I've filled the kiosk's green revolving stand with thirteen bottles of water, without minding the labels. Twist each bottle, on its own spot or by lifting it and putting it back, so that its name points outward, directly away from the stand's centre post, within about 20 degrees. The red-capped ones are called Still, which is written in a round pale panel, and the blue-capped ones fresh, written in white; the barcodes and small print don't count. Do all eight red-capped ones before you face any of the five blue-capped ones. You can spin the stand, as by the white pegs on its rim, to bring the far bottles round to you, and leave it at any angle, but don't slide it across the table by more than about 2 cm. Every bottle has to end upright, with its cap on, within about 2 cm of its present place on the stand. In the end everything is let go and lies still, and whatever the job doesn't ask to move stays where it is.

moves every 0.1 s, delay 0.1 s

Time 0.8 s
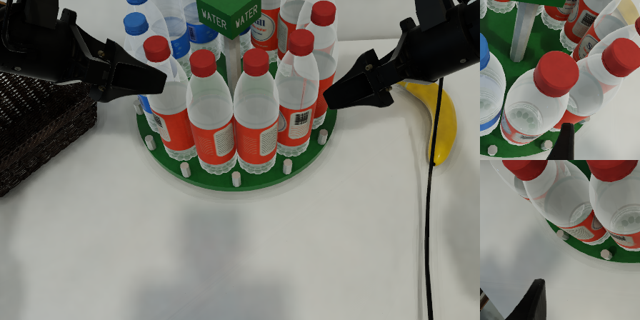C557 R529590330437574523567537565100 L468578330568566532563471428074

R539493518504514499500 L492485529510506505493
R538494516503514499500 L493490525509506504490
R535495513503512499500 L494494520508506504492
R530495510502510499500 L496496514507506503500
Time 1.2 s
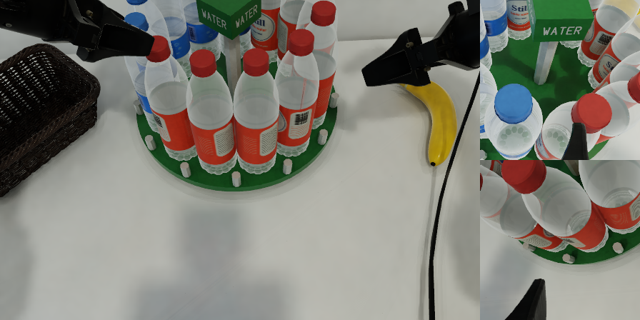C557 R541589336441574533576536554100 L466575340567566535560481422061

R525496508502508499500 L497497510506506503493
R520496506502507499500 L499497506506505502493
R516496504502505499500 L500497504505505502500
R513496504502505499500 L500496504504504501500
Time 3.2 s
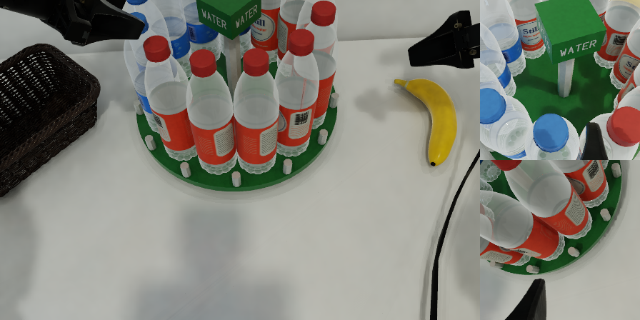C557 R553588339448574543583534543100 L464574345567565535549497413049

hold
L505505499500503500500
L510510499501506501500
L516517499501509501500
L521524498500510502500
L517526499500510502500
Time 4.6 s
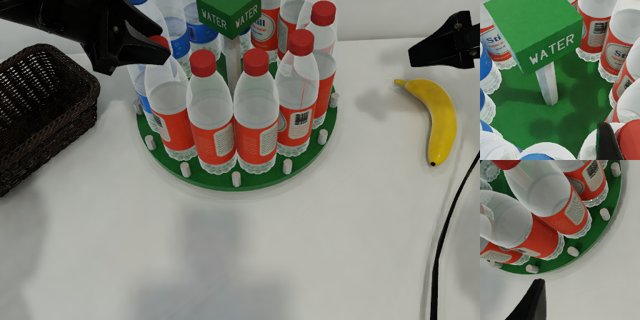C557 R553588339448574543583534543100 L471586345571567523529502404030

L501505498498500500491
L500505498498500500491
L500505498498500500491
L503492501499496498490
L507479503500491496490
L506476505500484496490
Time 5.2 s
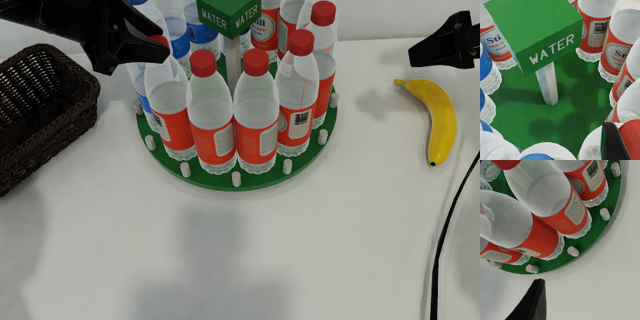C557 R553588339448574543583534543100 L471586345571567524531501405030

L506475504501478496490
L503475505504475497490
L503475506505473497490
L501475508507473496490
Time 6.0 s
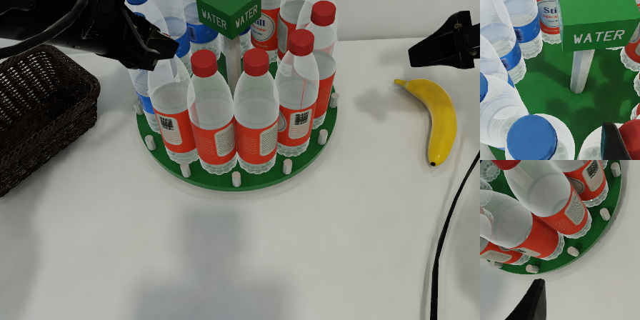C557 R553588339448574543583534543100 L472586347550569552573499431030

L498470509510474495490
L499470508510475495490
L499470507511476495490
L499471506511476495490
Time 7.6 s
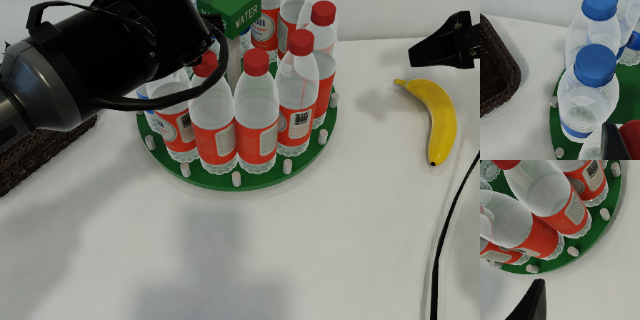C557 R553588339448574543583534543100 L468586347478568570596502529029

L496489506508495501490
L497488506508497500490
L497492505506498500519
L498496503504499500519
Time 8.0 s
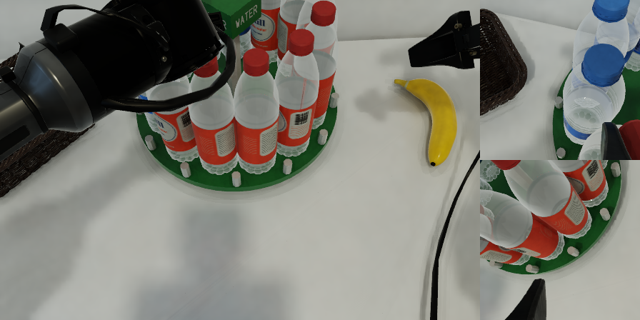C557 R553588339448574543583534543100 L468585347475566570594501533035

L499499502503499500512
L500501501502500500500
L500502501501500500500
hold
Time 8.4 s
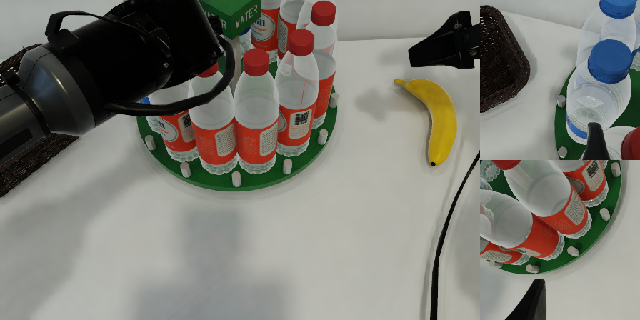C557 R553588339448574543583534543100 L467587346473567569594501535047

L503498500502506500500
L505498498502512499500
L505496498502511499500
L505495500502514500500
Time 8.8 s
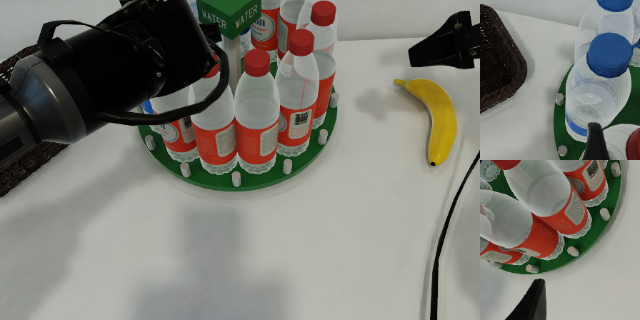C557 R553588339448574543583534543100 L468588345479567571596501528047

L505495501502516500500
L504494502502513500500
L504493502503508499500
L502491502503504499500
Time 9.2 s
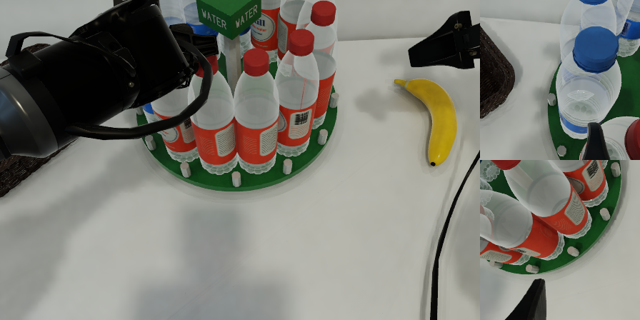C557 R553588339448574543583534543100 L468589345487568572599502516047

L501491502503502499500
L501490503503502499500
L501490503503502499500
L501492502503502499500
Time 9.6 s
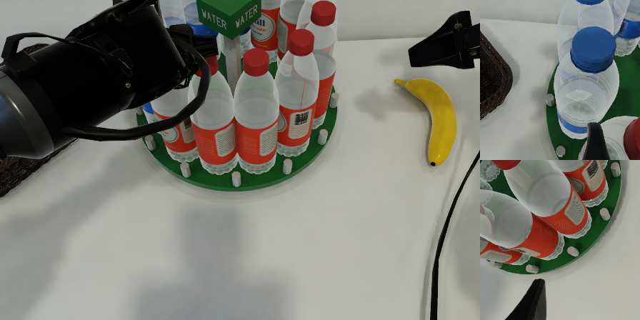C557 R553588339448574543583534543100 L468589345488568573599502515047

L501493502
L501496502
L500498501
hold
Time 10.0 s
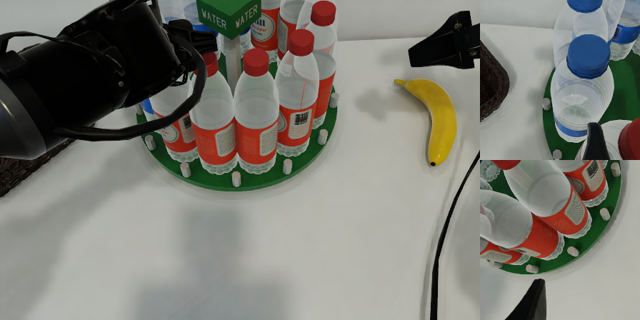C557 R553588339448574543583534543100 L469587345489567574599500514047

hold
hold
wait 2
L501500500500502500500
L501500500501505501500
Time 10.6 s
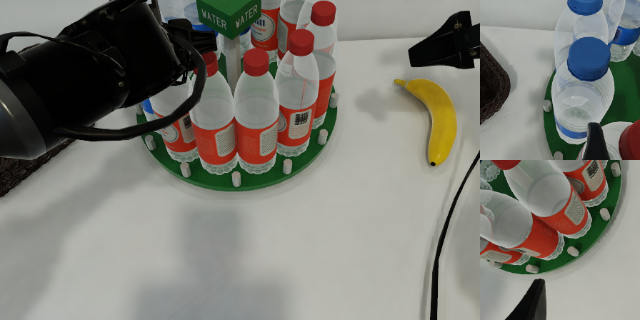C557 R553588339448574543583534543100 L469587345489566574599500514047

L504500499500505501500
L506501498500503501500
L505502498499501501473
L503503499499500500473
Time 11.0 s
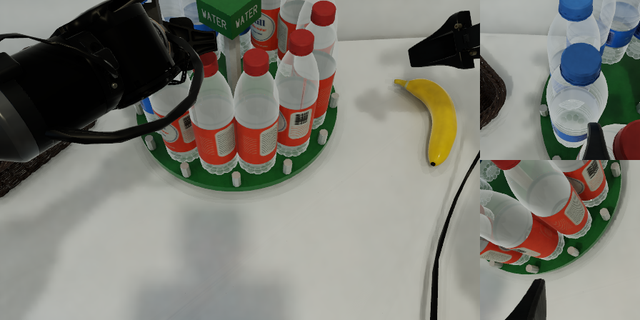C557 R553588339448574543583534543100 L470586345492565575600501510035

L502503499499500500486
L502503499499500500491
L502503499499500500491
L501503499499500500491
L502489503502497500490
L503477507504495500490
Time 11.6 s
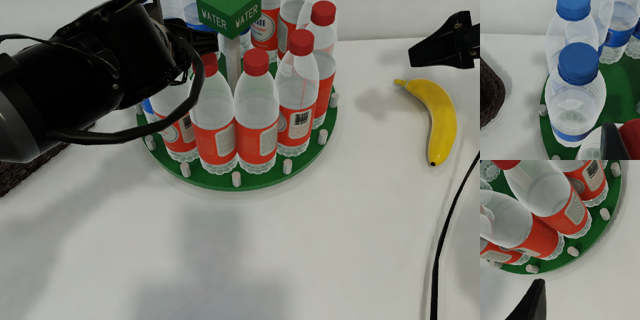C557 R553588339448574543583534543100 L470586345492565575600501510030

L499474508504488500490
L495472507505482499490
L492475506505484498490
L491479505506488499490
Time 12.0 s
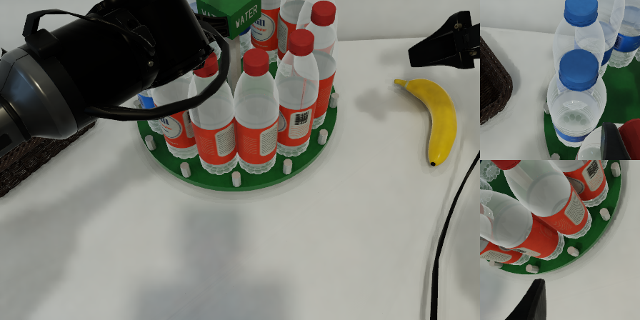C557 R553588339448574543583534543100 L471584347480566572597503524030

L492489504505492499490
L494496504505494499490
L496504501503495499518
L496510497501496498518
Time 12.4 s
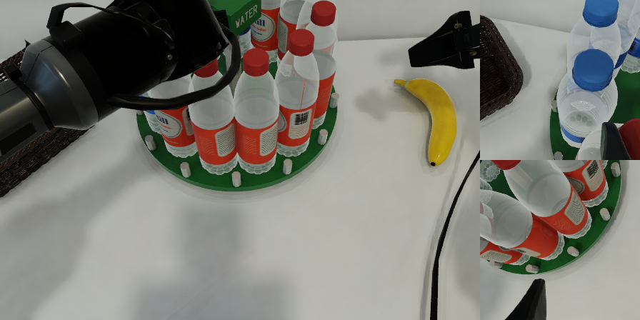C557 R553588339448574543583534543100 L469586347475566571595502532035

L497496497500501499512
L498486497498505499500
L503480495497508499500
L507479493497509499500
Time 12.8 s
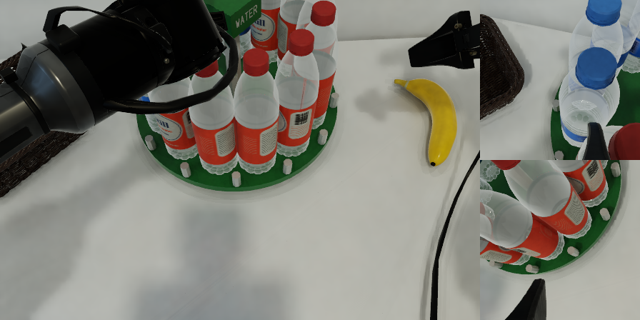C557 R553588339448574543583534543100 L469583347478566572596502528047

L514486488497510499500
L520493483497511500500
L524498480497511500500
L523500481497510499500
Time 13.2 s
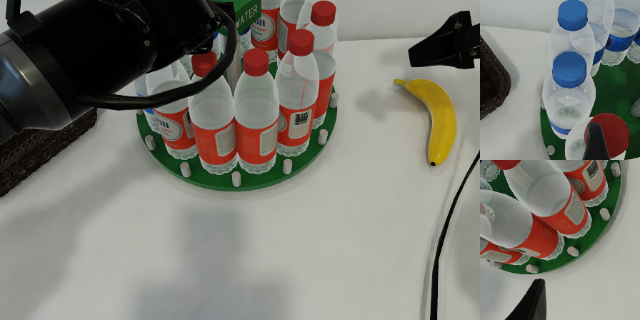C557 R553588339448574543583534543100 L475579343487568572599502516047

L518500484497507499500
L514501486497506500500
L512501488497506500500
L510500490497505500500
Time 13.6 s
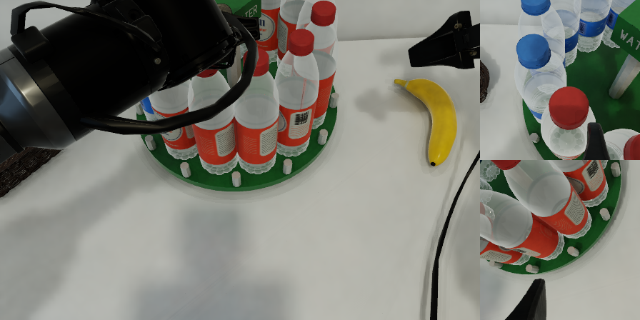C557 R553588339448574543583534543100 L481580339493570571600502508047

L507499492498503499500
L506499492498503499500
L506499492498503499500
L505499493497503499500
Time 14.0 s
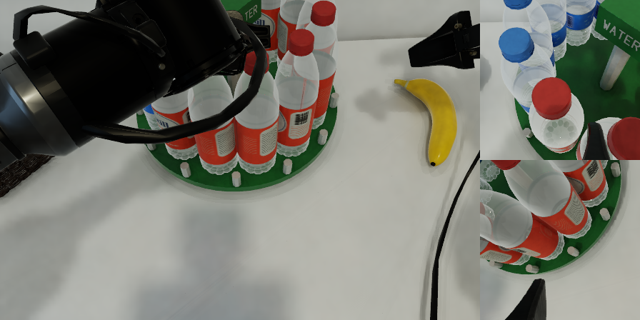C557 R553588339448574543583534543100 L484580337496571570600502504047

L505499493497504499500
L504499493497504499500
L503499495498503499500
L502499496
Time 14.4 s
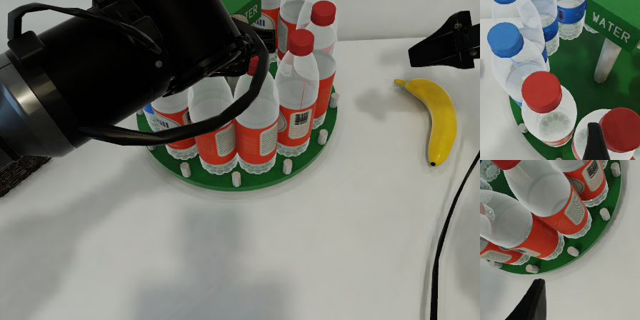C557 R553588339448574543583534543100 L485580335498573569600502500047

L501498497
L501498498
L501499498
L501499498
L501499498
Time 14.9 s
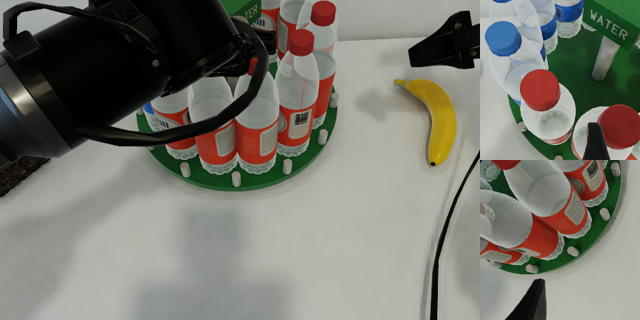C557 R553588339448574543583534543100 L485580335499573568600502500047

hold
hold
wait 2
L499509506501495501500
L498518513502490501500
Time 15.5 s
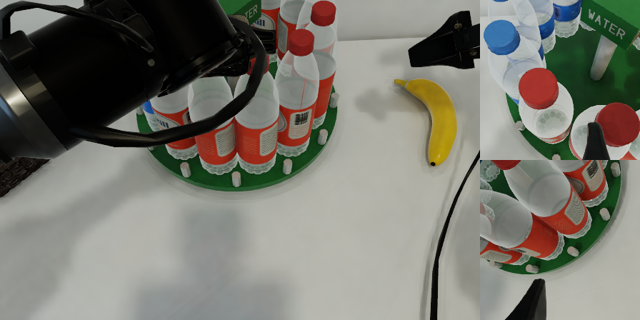C557 R553588339448574543583534543100 L486579335500573568600501500047

L498522514502488501500
L497524512502488502500
L497518507502491502500
L497513504502493502500
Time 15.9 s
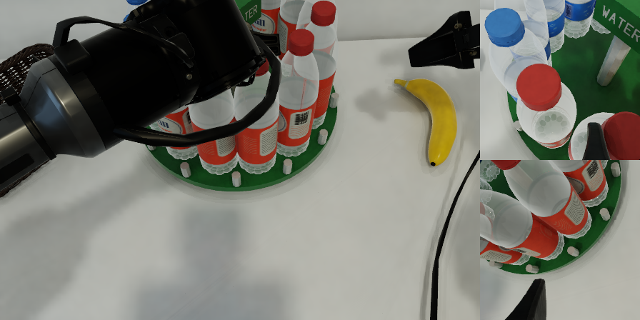C557 R553588339448574543583534543100 L486585338492571569599500511047

L497509503501496502473
L497506503500497503473
L497506502500498503486
L497506502500498503491
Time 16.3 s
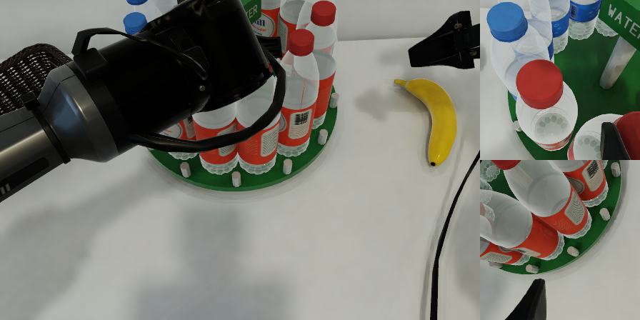C557 R553588339448574543583534543100 L486586338491571570599499513030

L497506502499498503491
L497506502499498503491
L498493506502503503490
L500480510504507503490
L502478509504515502490
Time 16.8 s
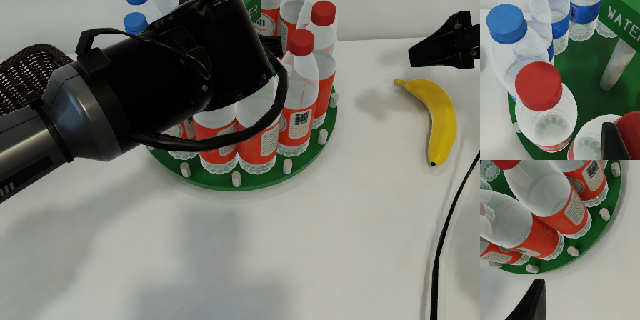C557 R553588339448574543583534543100 L486586339491570571599501512030

L502476508504521501490
L503476506504524499490
L504476505505525498490
L505476503506526497490
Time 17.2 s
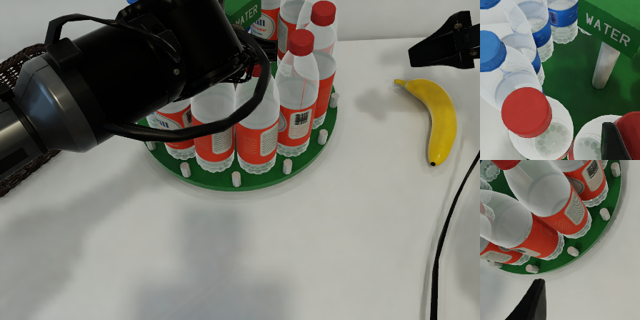C557 R553588339448574543584534543100 L487586340504572569599504490029

L505475503506526497490
L505474502507526496490
L505474501507526496490
L505473501508525495490
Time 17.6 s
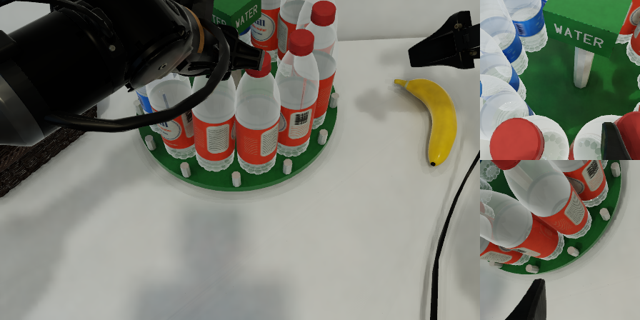C557 R553588339448574543584534543100 L487586341522573564593503464029

L505473501508524495490
L505473501508524495490
L504473500508523495490
L503474500508523495490
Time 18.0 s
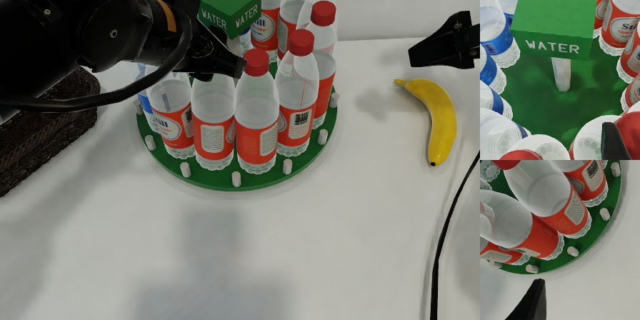C557 R553588339448574543584534543100 L487586340538574555581503441029

L503475499507522495490
L504475499507522495490
L504476499506522495490
L505477499506523496490
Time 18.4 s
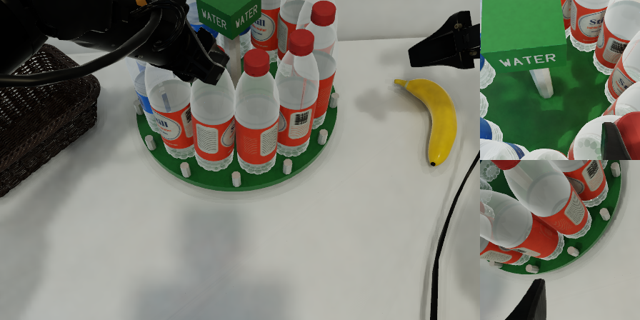C557 R553588339448574543584534543100 L487586339551574543564501423029

L505477498505523496490
L506477498505524496490
L506478497505524495490
L506478496505524495490
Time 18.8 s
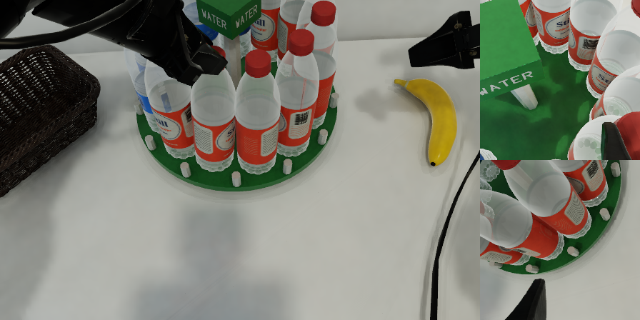C557 R553588339448574543584534543100 L487585339561575527541500409029

L506478495504524495490
L506479496504517494490
L506479496504510494490
L506486497503506494490
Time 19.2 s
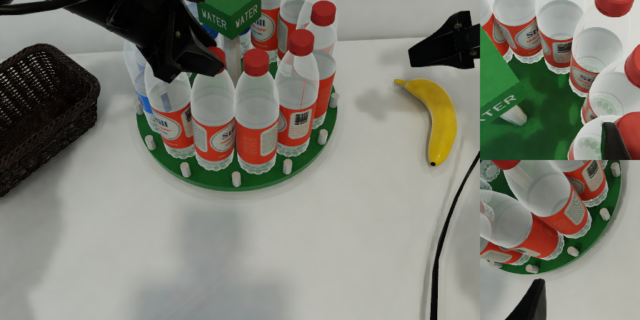C557 R553588339448574543584534543100 L487585338565575514521500402029

L505492498503506494490
L505492498503504494490
L504496498502503496519
L502500498501502498519
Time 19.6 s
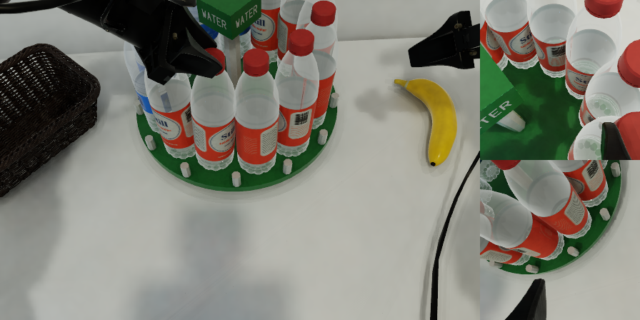C557 R553588339448574543584534543100 L487585337567573512517501401035

L501503498500501499512
L500504498
L500505498500501499500
L500503498
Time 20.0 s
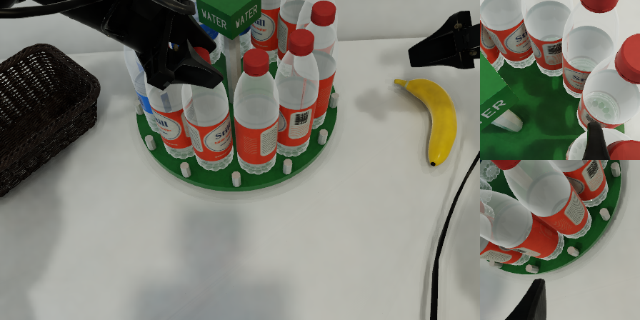C557 R553588339448574543584534543100 L487588337566574511515500401047

L498499500501494499500
L495497501501487498500
L495495501501486498500
L497493501502484498500
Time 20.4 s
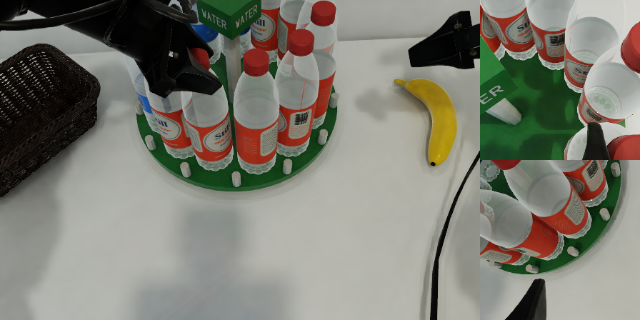C557 R553588339448574543584534543100 L486589337565574516524500403047

L498493501502481498500
L499493501502478498500
L499493502502476498500
L499493502502476498500
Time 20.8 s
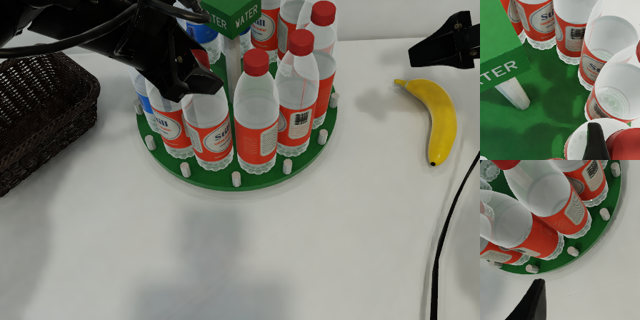C557 R553588339448574543584534543100 L486589337560574530544501410047

L499492502503476498500
L499492502503476497500
L498492502503476497500
L498491502502484497500
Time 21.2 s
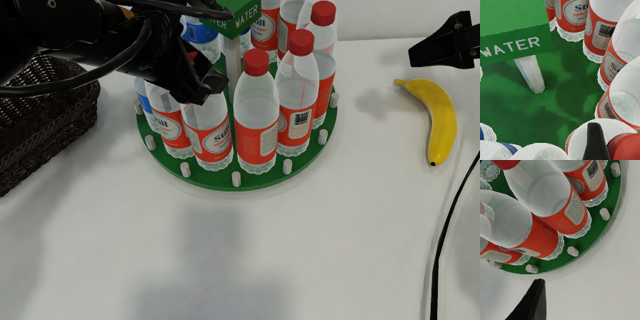C557 R553588339448574543584534543100 L485590337549575545565502424047

L499491502502491497500
L500491501503497498500
L501491500503499498500
L501490500503499497500
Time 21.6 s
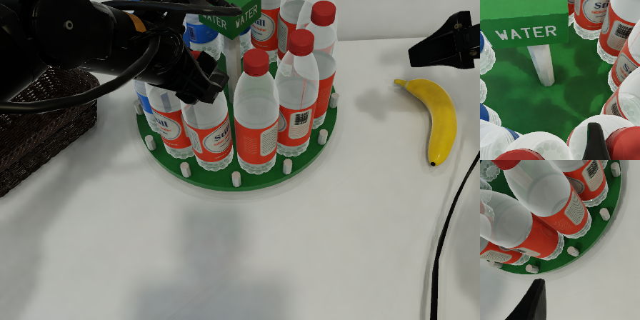C557 R553588339448574543584534543100 L485590337546575548571502429047

L501491500503499497500
L501492500502499498500
L501494500
L501497500
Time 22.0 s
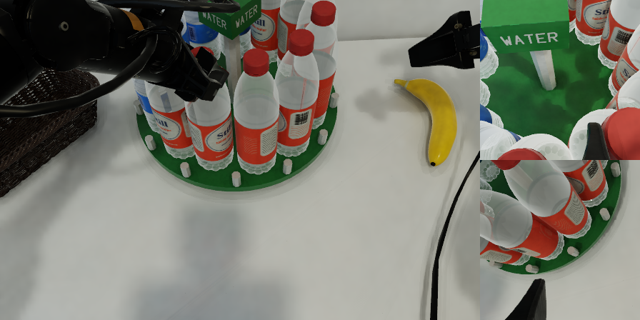C557 R553588339448574543584534543100 L485588337547573550571502430047

L500498500
L500498500
L500498500
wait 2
L500499501500494500500
L500499501500487500500
L499499501500482500500
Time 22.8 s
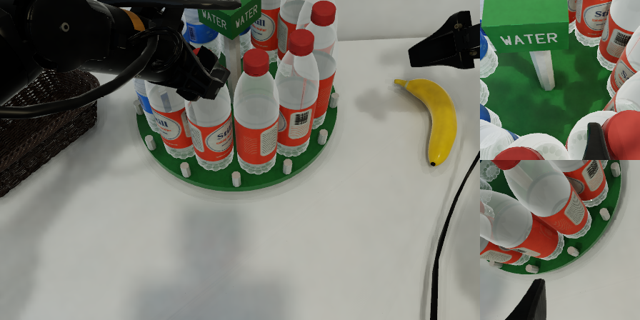C557 R553588339448574543584534543100 L486588337544573552575501434047

L498500503500480500500
L497500503500479500500
L497500503499479500500
L496502503499481501500
